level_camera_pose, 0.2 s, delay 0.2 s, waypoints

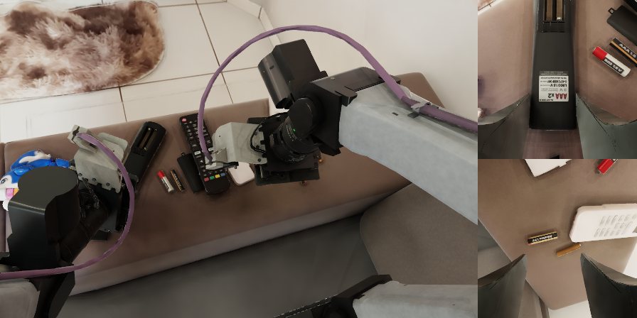R 168 504 268, -4 98 22, -15 -22 96, 56. L -121 559 215, 26 51 82, 95 0 -30, 46. Camera 578, 13 88 45, 99 -15 0
R542626317496598522485478596056 L470640304526551582595500470046

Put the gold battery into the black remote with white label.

R546626317494597523481476595056 L470641303525553581596499470030
